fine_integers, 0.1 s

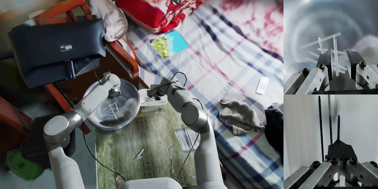R 696 -106 24, 25 19 -95, 97 0 26, 2. L 654 155 128, 16 5 -99, 27 -96 0, 18. Camera 75 16 1336, 44 -3 -90, -6 -100 0
69630,-10614,2370,21329,21813,4854,170,65423,15490,12823,-30755,-4156,-2659,1821

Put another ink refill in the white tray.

69802,-10876,2269,21204,21788,4876,1920,65439,15481,12836,-30750,-4155,-2651,1942
